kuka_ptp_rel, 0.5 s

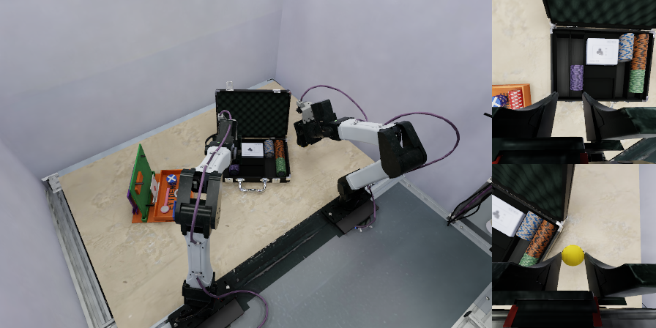R joints -8 66 31 -9 -2 -4, 294 -344 86, 71 -8 -70, -8 -100 3, 49. L joints -44 111 81 -18 -6 -7, 368 -30 106, 56 -40 -73, -57 -82 1, 51. Camera -248 336 980, 50 -36 -78, -58 -82 1

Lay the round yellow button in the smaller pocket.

R: PTP_REL {A1 14.58, A2 3.30, A3 5.31, A4 -5.55, A5 10.32, A6 13.82}
R: GRIP(36.1)
L: PTP_REL {A1 3.16, A2 -10.54, A3 -8.27, A4 -2.47, A5 1.16, A6 1.50}
L: GRIP(50.3)
